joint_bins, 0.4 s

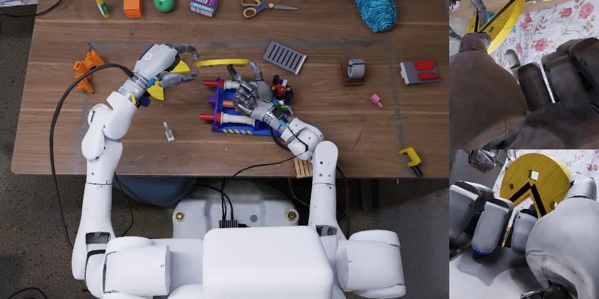R joints -60 6 6 -95 83 -54 5, 547 -5 234, 40 41 82, -22 -83 52, 58, tips -64 -135 232, -63 -205 232, -25 -142 130, -7 -151 124, 12 -154 121. L joints 60 28 -5 -115 27 -16 -26, 537 119 268, 25 -66 -71, 94 0 33, 27, tips -53 147 226, -53 182 227, -20 146 129, -1 148 123, 18 153 118. Camera -14 54 1279, 29 -1 -96, -2 -100 0

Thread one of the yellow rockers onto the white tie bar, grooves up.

129 112 115 118 99 140 150 42 128 128 128 128 128 128 128 128 128 128 128 128 128 128 128 159 128 107 117 139 130 137 81 128 128 128 128 128 128 128 128 128 128 128 128 128 128 128
